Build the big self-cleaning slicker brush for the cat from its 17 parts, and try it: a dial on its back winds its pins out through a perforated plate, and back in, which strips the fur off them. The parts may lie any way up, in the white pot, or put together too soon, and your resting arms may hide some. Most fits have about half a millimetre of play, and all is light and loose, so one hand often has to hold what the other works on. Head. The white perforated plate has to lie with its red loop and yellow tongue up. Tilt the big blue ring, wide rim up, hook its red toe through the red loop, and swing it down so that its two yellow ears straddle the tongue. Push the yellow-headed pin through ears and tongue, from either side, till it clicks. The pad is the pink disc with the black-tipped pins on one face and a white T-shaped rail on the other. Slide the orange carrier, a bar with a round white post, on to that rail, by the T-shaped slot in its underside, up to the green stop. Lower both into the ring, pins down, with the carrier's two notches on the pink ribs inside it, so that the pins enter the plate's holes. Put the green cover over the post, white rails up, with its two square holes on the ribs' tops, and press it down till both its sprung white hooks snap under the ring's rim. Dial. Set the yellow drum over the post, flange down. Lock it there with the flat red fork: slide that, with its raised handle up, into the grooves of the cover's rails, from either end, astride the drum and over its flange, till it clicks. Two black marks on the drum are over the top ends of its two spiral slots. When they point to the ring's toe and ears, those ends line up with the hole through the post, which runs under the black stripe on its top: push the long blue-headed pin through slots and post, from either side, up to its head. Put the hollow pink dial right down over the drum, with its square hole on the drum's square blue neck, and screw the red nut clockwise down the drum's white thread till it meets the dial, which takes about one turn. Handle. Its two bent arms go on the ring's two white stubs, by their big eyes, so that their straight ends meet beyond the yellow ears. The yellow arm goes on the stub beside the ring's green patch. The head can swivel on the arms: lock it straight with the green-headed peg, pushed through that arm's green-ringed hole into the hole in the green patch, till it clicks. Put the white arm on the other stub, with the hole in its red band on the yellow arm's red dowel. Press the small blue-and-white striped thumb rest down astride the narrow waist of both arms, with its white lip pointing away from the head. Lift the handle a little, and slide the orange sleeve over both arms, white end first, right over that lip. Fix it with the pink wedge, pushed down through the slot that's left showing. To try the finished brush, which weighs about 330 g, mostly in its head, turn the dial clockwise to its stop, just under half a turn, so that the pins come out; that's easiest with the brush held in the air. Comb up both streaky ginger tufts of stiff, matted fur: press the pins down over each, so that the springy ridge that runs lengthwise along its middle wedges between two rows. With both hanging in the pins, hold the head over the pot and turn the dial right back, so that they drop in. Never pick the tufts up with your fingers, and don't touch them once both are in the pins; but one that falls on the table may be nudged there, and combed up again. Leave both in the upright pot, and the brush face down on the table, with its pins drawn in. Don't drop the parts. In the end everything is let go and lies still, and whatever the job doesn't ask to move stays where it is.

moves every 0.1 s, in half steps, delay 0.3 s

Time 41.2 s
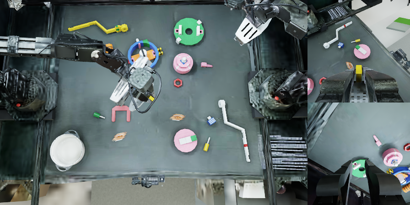C576 R577703356485598513431499428021 L503687297561568459559495581010

L499456509522520469491
L499454509523520470491
L497456508523520470491
L496456509523518470491
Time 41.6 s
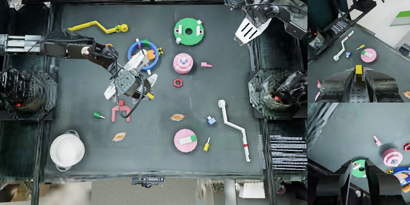C576 R577703356485598513431499428021 L502680297567562460567471568010

L496458509523516470491
L496456509526516469491
L495458507526516469491
L493458510527514472491
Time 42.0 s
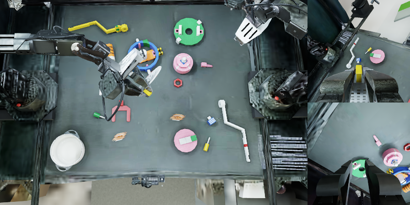C576 R577703356485598513431499428021 L501673298573556460568448551010

L494460508527514472491
L493458510527514472491
L493462510527514472491
L493460510527512472491
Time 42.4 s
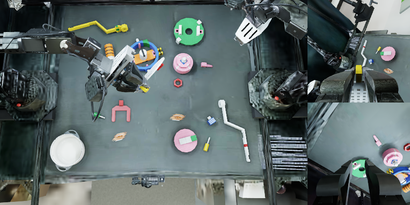C576 R577703356485598513431499428021 L499665299578550462561428532010

L493460510527512472491
L497474508515506481491
L501490506505500493491
L504502505
